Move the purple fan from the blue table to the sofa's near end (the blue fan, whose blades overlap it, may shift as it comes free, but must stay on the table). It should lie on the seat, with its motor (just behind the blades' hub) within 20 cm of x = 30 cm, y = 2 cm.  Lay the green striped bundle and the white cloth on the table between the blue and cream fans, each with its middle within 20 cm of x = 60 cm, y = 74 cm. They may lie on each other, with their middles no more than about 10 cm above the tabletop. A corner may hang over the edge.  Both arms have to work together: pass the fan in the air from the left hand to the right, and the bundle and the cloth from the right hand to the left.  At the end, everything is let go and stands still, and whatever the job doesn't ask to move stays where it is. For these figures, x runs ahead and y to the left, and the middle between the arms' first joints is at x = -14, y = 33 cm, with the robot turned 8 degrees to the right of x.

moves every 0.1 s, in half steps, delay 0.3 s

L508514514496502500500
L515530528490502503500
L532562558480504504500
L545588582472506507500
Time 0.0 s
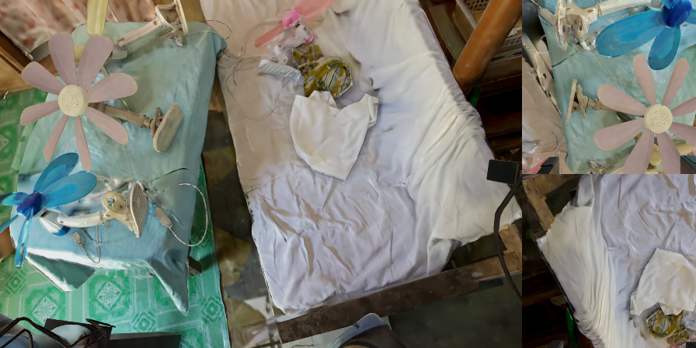C567 R588630303504588546401499512087 L372626329505587549401499513088

L560616609462508510500
L569634626457510512500
L575648637452512513500
L581654643450512514500
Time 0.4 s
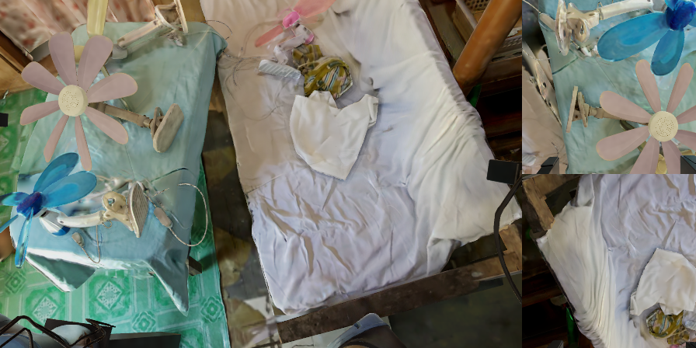C567 R588630303504588546401499512087 L377636338504592539401498515088

L582658644449512512500
L583660646448512513500
L581662647448512513500
L581662647448512513500
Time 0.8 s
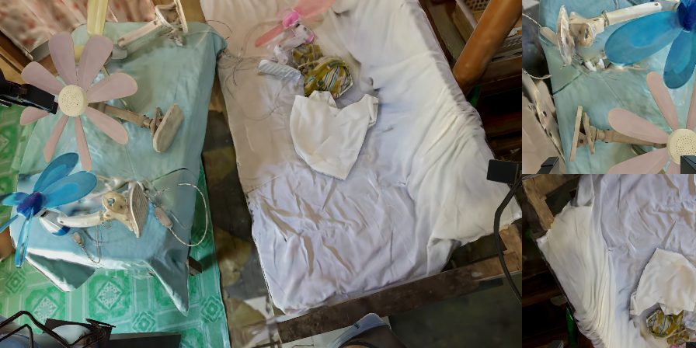C567 R588630303504588546401499512087 L385651353500598522402496520088

L581662647448512513500
L581662647448512513500
L581662647448512513500
L581664647448512513500
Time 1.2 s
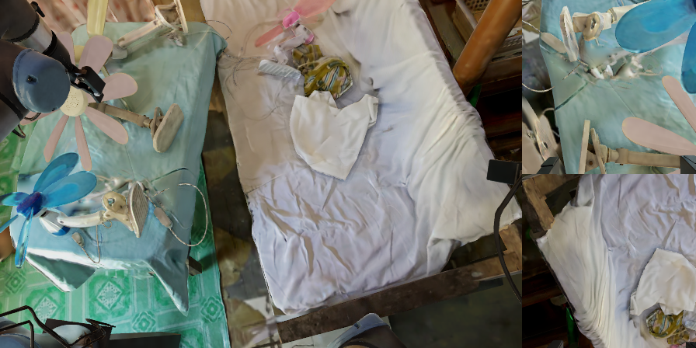C567 R588630303504588546401499512087 L396673373495600497404496527088

L581664647448512513500
L582664644448512513500
L567674634454512512500
L554686623458510512500
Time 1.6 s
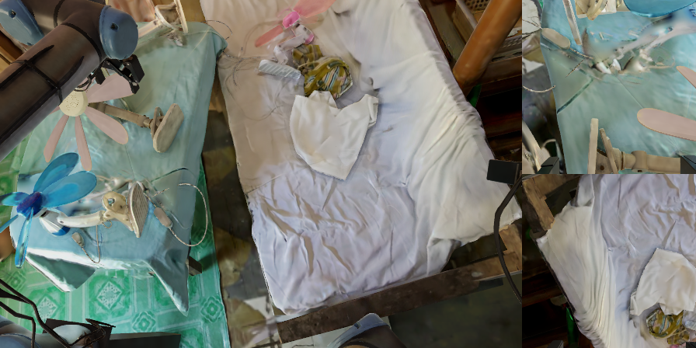C567 R588630303504588546401499512087 L405689389489597478405497532088

L528690596470508507500
L504688573481506506500
L490660549490502503500
L484630534
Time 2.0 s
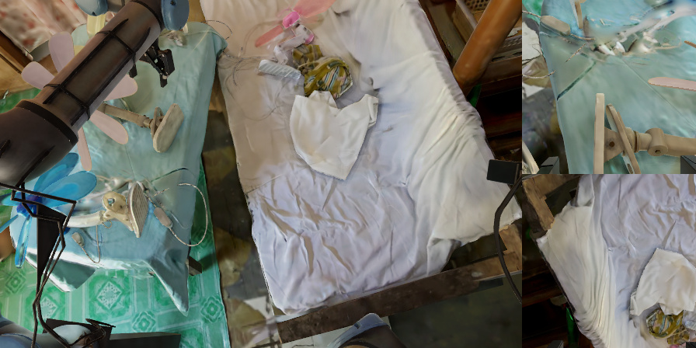C567 R588630303504588546401499512087 L413713407483590460407499537088

L488586520
L493552513
L495528507
L497514504
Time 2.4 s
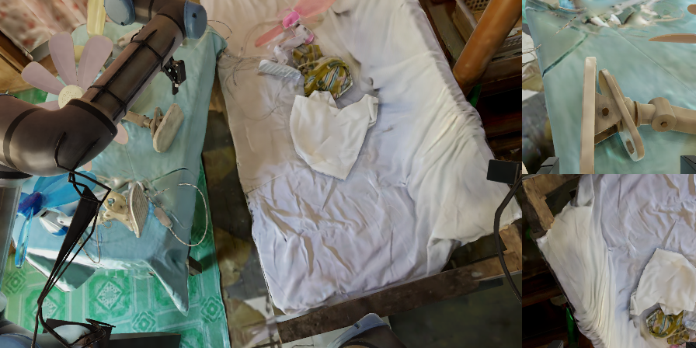C567 R588630303504588546401499512087 L412729412482589457407499537088

L499508503
L499504503
hold
hold
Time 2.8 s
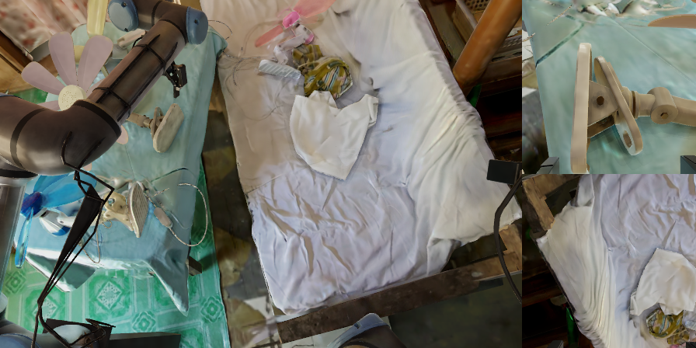C567 R588630303504588546401499512087 L411732412482589457407499537088

hold
hold
hold
L498514488
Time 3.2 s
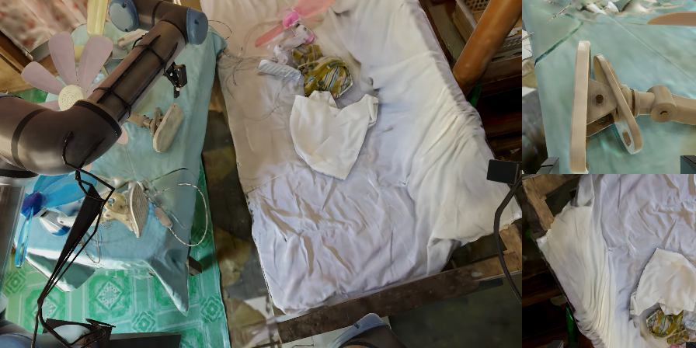C567 R588630303504588546401499512087 L411732413482589458407499537088

L496528477
L494546464
L492558456500502500500
L491564455
L490566457
L489560463
L489554467
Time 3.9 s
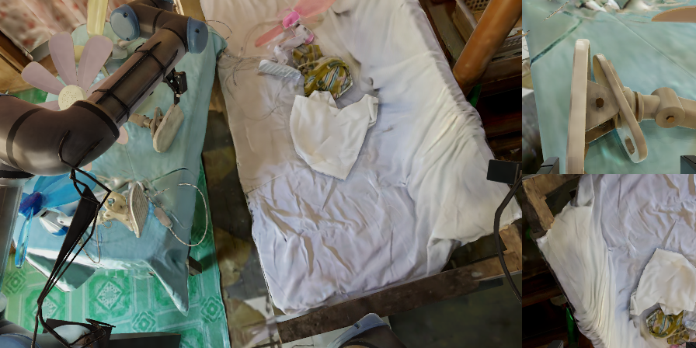C567 R588630303504588546401499512087 L410739408481588457407499538088

L492538477500500500460
L496524484500500500460
L498512492500500500460
L500506496
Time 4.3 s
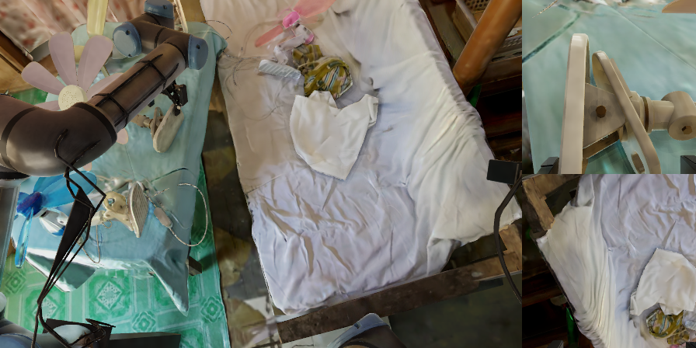C567 R588630303504588546401499512087 L409746404481588457408499538088

L499502498500500500460
L499502498500500500460
R488508507498504508500 L512490498500500500460
R476514511496510514500 L527478499
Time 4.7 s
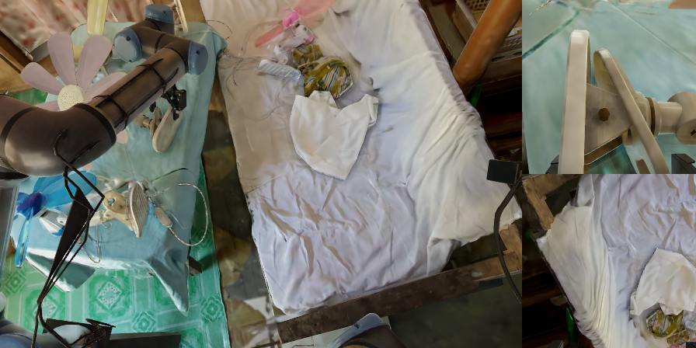C567 R588630303504588546401499512087 L409748403481589457408499538078

R450530525491520530500 L540458498496500502490
R428542535486528542500 L552438499493498504490
R407556547483538555500 L546414497481496511490
R388564555479544566500 L538398490470492516490
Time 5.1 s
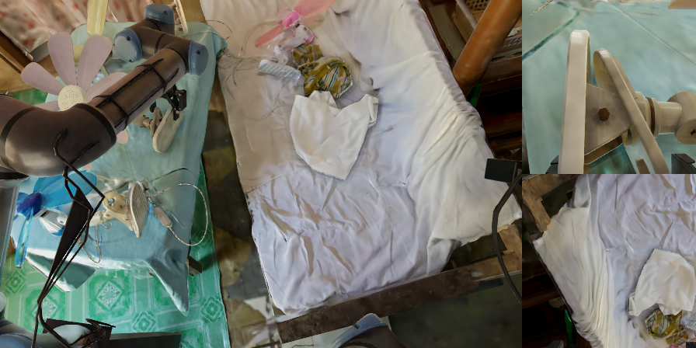C567 R585632304501589545401493516087 L411746403481588457408499538077

R378570560478548572500 L537378473466490521490
R370574562475550575500 L540364457464488522490
R367578564474552578500 L550364434468482520490
R366580563474552578500 L559366417471476518490
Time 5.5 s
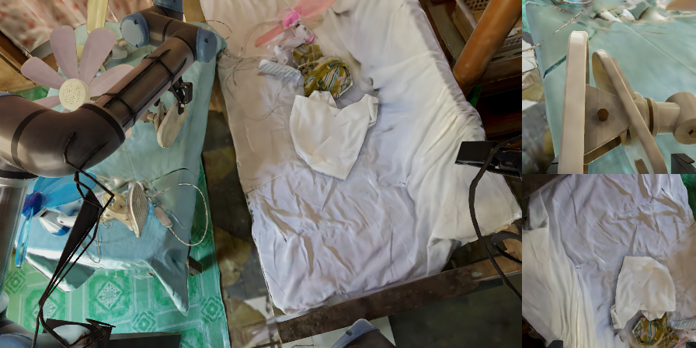C567 R574638309487591540409474531087 L416736403478583449407498537077

R365578565474552578500 L569380402476464515490
R365578565474552578500 L576394394481456515490
R365576565475552580500 L585402394486446512490
R365576565475552580500 L592408394487438509490
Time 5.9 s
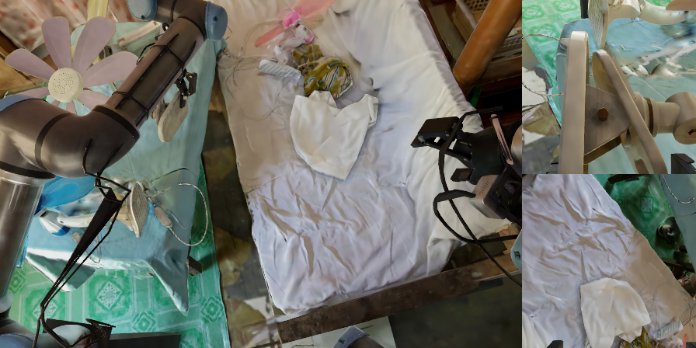C567 R559647317466587536430451552087 L422721395476574437405495529077

R367576564475552580500 L606418414489426506490
R367576566475552580500 L617424435492416502490
R367576566475552580500 L626438472495408498490
R367576564475552580500 L632448503496404493490
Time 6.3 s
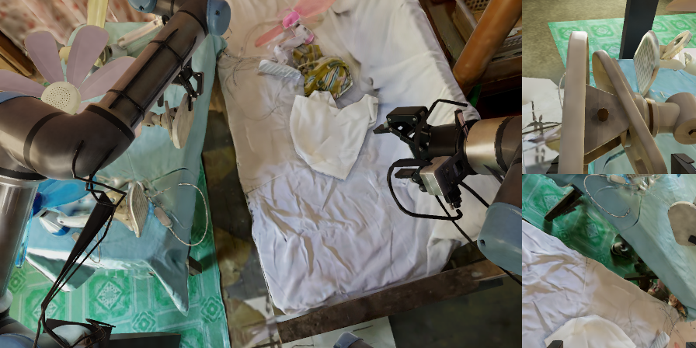C567 R542657326447576538462439570087 L432710382489569428401491507077

R367574564475552580500 L625458525498406492490
R366574563475550580500 L621464536499410489490
R373570559476548577500 L599472535500426491490
R395554542481538561500 L569478526499448494490
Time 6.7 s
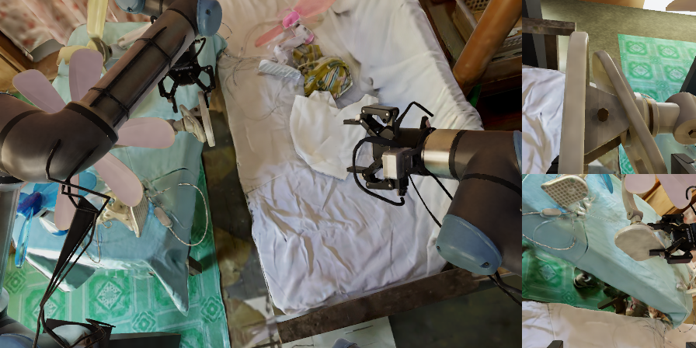C567 R527666335434560545500440580087 L447703379517568428405492469077

R399552540480536559500 L552482519500460496490
R417542527485528547500 L532486512498476496490
R414546534485530552500 L520488507499484498490
R429538525488524541500 L511490503499492498490
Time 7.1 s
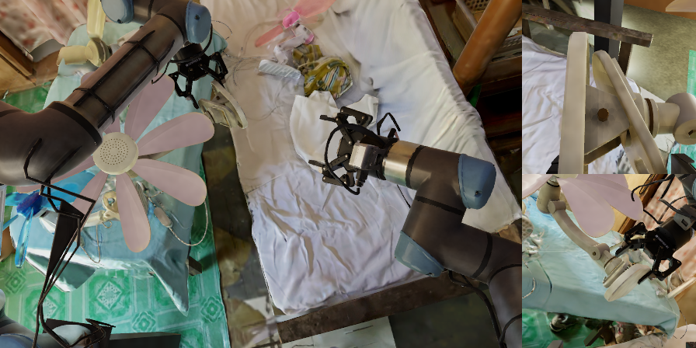C567 R514674342429545554531452582087 L458701383539567437418495444077

R416546535486530549500 L505492502
R405556543483536557500 L503494501
R392562553480544568500 L502494499
R390564554481544570500 L502494499
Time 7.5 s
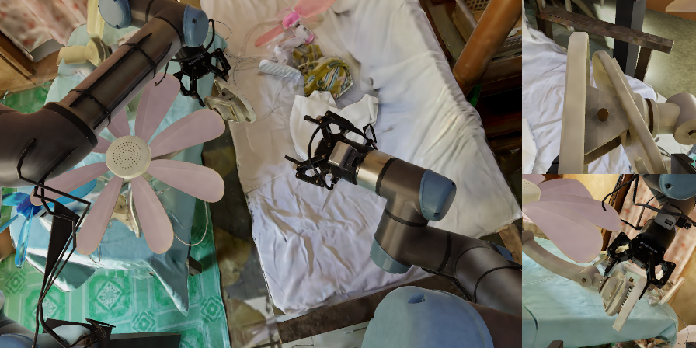C567 R504679346428534560549464580087 L460700384543566439421495439077

R391562551481544570500 L502496499
R409552541484536559500
R427540533488528548500
R452526520492518532500
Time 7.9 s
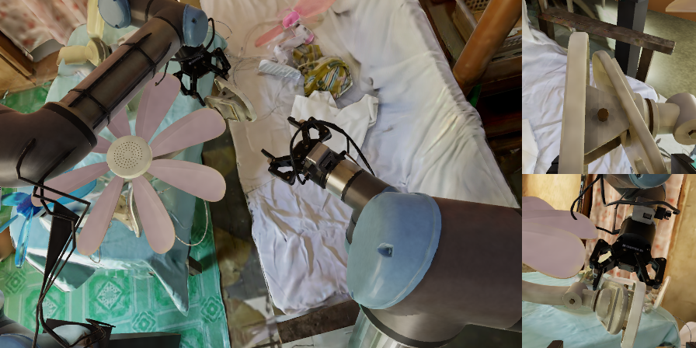C567 R491687354433520572571489570087 L461700384544566439421495438077

R470516512496512518500
R485508506499506510500
R493504504
R496502502
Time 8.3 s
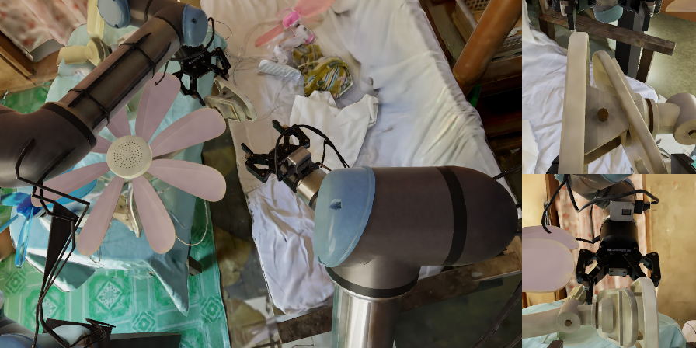C567 R484690357437513577578502563087 L461699384544566439421495438077

hold
hold
hold
hold
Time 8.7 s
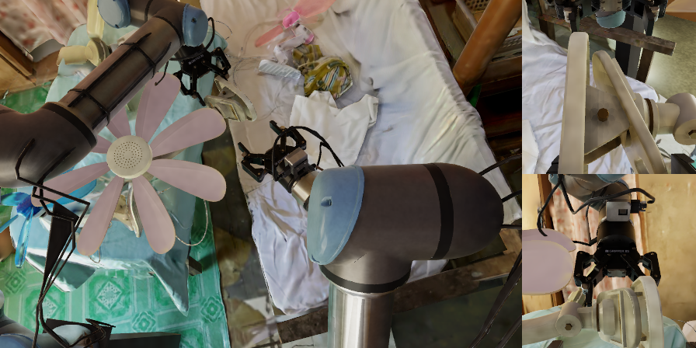C567 R483691357438512578578504562087 L461699384544566439421495438077

hold
R488500516499500498500
R476498531496500497500
R460500552495500496500
R447500566495500496500
R443500570
R443504570
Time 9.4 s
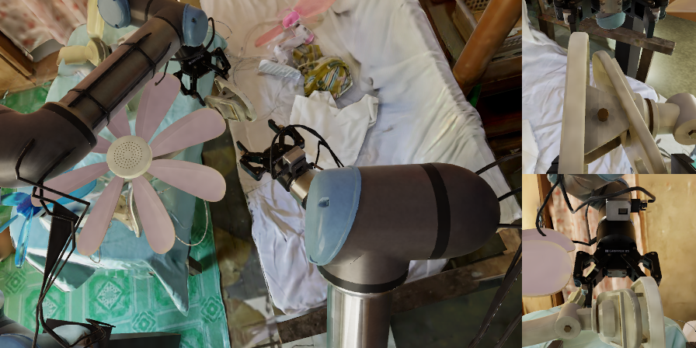C567 R480691360438513577578504562087 L461700384544566439421495439077

R449508565
R452510558
R466508542497500499460
R477506529497500499460
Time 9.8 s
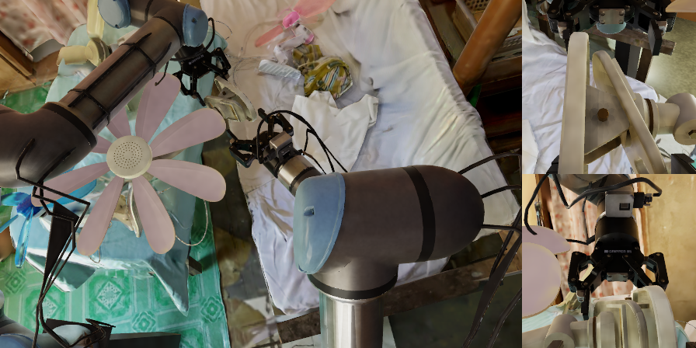C567 R475691368438514577578504562087 L461700384544566439421495439077

R488504516497500499460
R493502508
R495502503500500500460
R496500502500500500460
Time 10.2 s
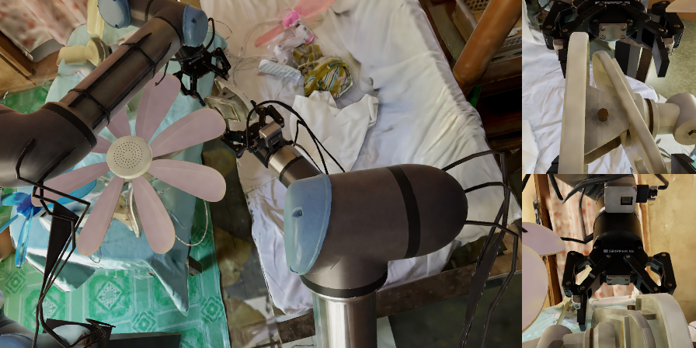C567 R471692373438515577579504562077 L460700384544566439421495439077

R498500501500500500460 L504498498
L504498498
L504498498
L504498498
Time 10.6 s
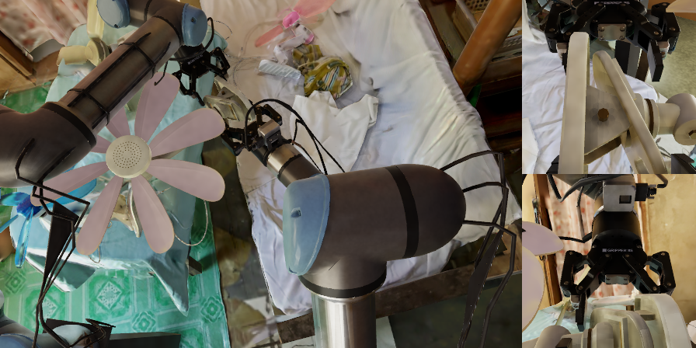C567 R470692373438515577579504562077 L460700385544566439421495438077

L503498496
L503498496
L503498496
L503498496
L503498496
L504498498500500500514
L504498498500500500511
L494484510500500500511
L484470525500500500511
L471448546511506503510
L458438564522514506500
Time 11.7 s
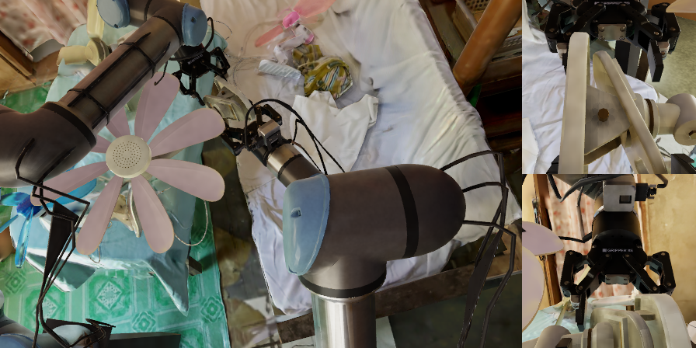C567 R470692373438515577579504562077 L460700385544566439421495438077

R505498504497494495490 L461444567541526512500
R511496508492486490490 L470454562557536517500
R523490517484472479490 L478464555571544520500
R536486524476460470490 L487468551579550523500
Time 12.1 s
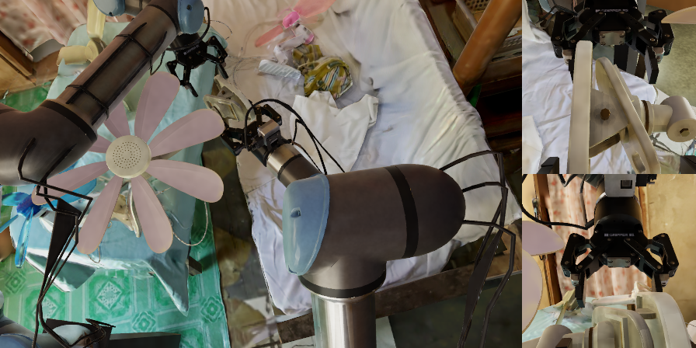C567 R470693373438516577578504562076 L457693390541570441419497441088

R546482529469446460490 L490470549584552524500
R554480532464436456490 L492472548584554524500
R558480534466426455490 L495472549587554525500
R557482533471424459490 L495472549587554525500
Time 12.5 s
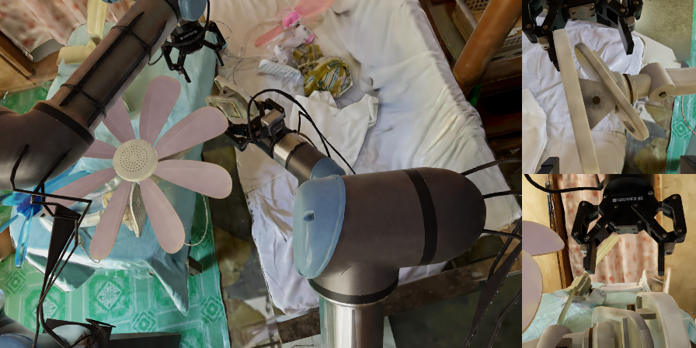C567 R473692376432528567571501571076 L455690397524588459410505458088

R548482526477432467490 L495476537565540519500
R550486529485422472490 L495476537565540519500
R551488531488412475490 L497476536567542518500
R554492532492404477490 L501478531573546521500
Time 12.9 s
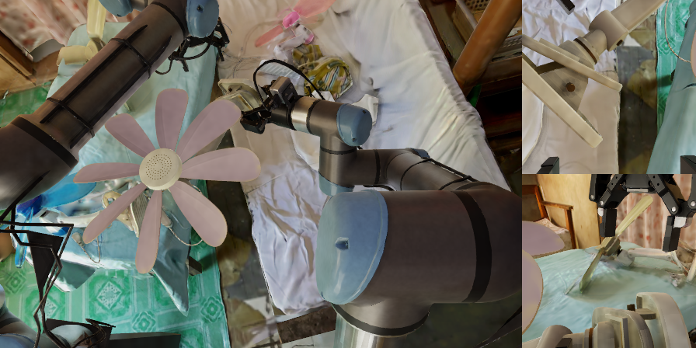C567 R479692380424550542549501587076 L454687403508599491402506483088

R555496534494394481490 L506480524579550523500
R551512527498386483490 L517486506582552525500
R546526518498380485490 L526492490584552524500
R538548499502372487490 L535498472585552526500
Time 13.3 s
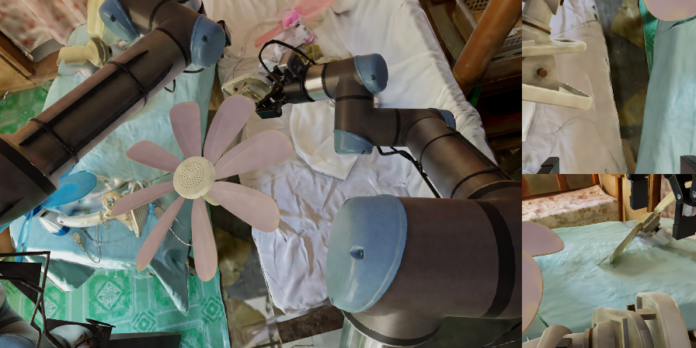C567 R484692384421558520526501597076 L454685407501599516400501500088

R529568482504368491490 L541502459587552525500
R519586464504364495490 L545506450587554525500
R510600451506364499490 L547506444587554525500
R503610443505370502490 L550506441584554524500
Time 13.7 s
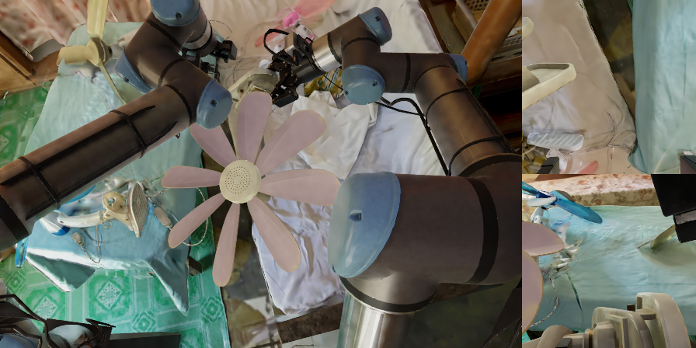C567 R488696388424564491490501599076 L458685406499587549403487521088

R500614443505380502490 L549506439584552524500
R500624443505400502490 L549510439584552524500
R499634444505418502490 L548512437585552526500
R500652443505438502490 L545510441582548524500
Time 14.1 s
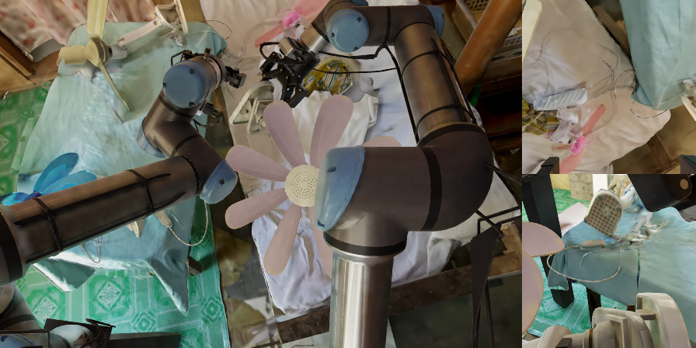C567 R489708383440566455439499579076 L465685400506564577412468534088

R501664440505456502490 L542510443576544522500
R503676439505468502490 L533508452562536518500
R503686435504478500490 L523508460549528514500
R502682437504484500490 L512506473533518509500
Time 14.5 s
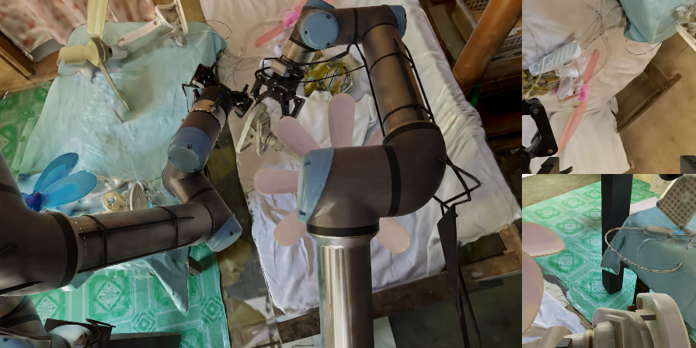C567 R489727376458568439416496554076 L473687392522533592426445537088

R503674439504488500490 L506504483520512507500
R503648452503490501490 L503502489511506503500
R503622464503494501490 L502502495505502502500
R501596477
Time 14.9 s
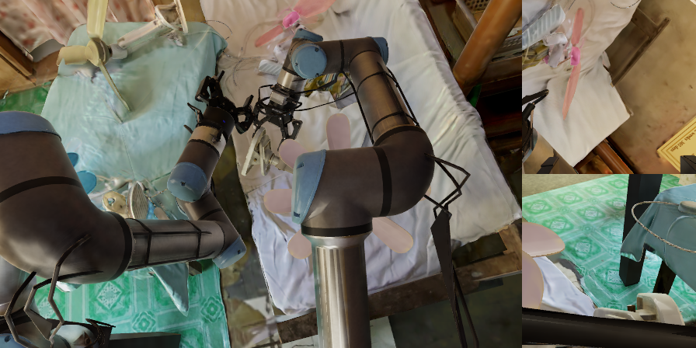C567 R489749369463569438412495547076 L475687389529519594432436534088

R501576486
R500552491
R501534493
R501522493
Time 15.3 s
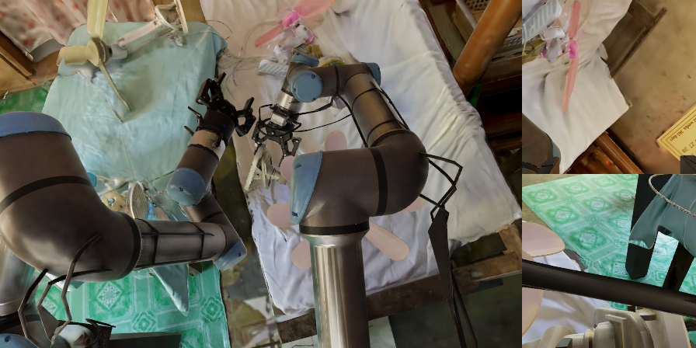C567 R489760366464569438411494546076 L475688388530517594432435534088

R501516493
R500500500500500500490
hold
hold
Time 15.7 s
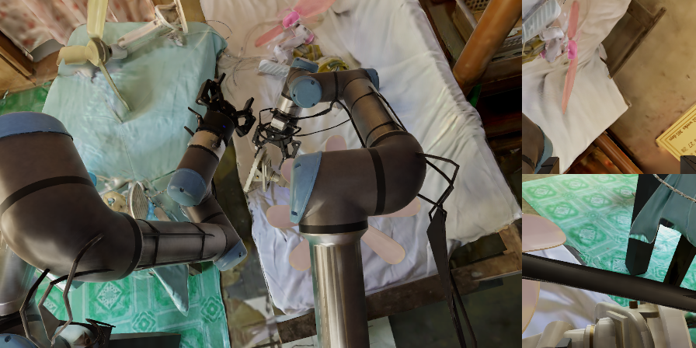C567 R489763366464570438411494545077 L475688388530517594432435533088

hold
R500500500500500500514
R500500500500500500511
R507486512500500500511
R515472524500500500511
R527450545502500499508
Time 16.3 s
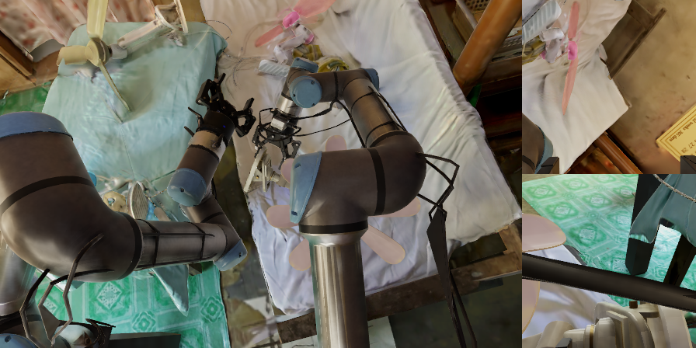C567 R489763366464570438411494545078 L475688388530517594432435533088

R536434560501502497500
R537416580515512485500
R537402596527522474500
R541398612542530463500
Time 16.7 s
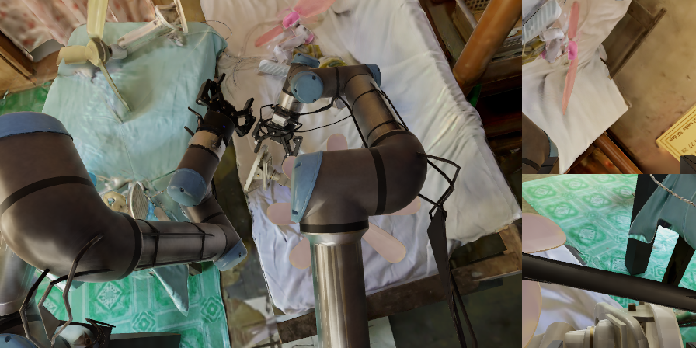C567 R491759370464570439411494546088 L475688388530517594432435533088

R544392626553534455500
R566416640563526454494
R583438651571518451494
R604468660577504453488
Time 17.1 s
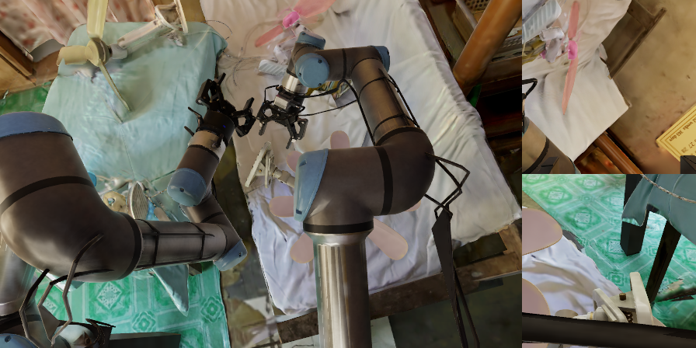C567 R496748382468581451415498553088 L475688388530517594432435533088

R621492666579494452488
R632508669580486454486
R639516670577480453487
R645520671577478453486
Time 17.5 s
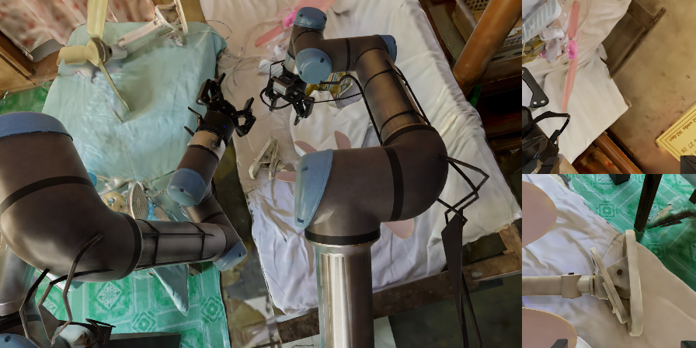C567 R506742400483596479418498557081 L475688388530517594432435533088

R645524669577478453487
R637528657572478456489
R628526644566480459489
R605520616552484467493
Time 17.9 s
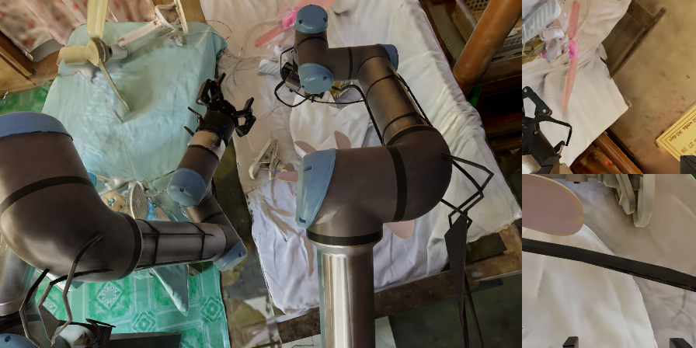C567 R522744421503599512413497549068 L475688388530517594432435533088

R583518589543488474493
R557512558527492483500
R535508535517496489500
R520504519509498495500
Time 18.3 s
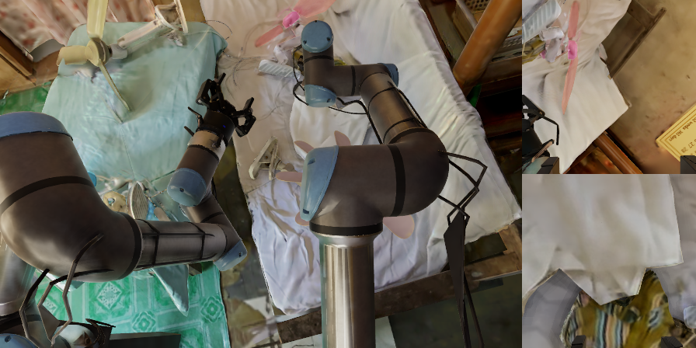C567 R538747439517590540409499541056 L475688388530517594432435533088

R509502509
R506502503
R504502503
hold
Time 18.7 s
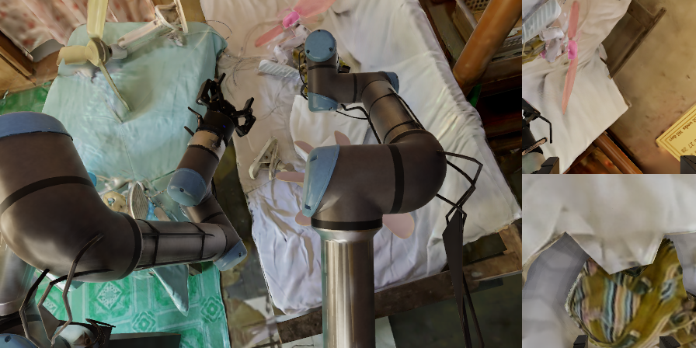C567 R541748442519587545408500540055 L475688388530517594432435533088

hold
hold
hold
hold
